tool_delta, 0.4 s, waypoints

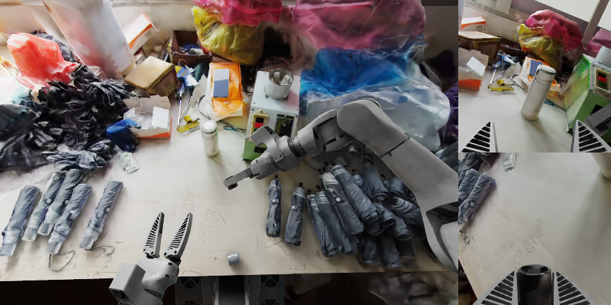R 15 639 245, -68 73 -11, 59 63 51, 35. L -146 599 121, 17 25 95, 94 -34 -8, 82. Camera 798, 1 88 48, 100 -1 0

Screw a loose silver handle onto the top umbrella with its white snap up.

R499478511518520534465 L493530510492503504488
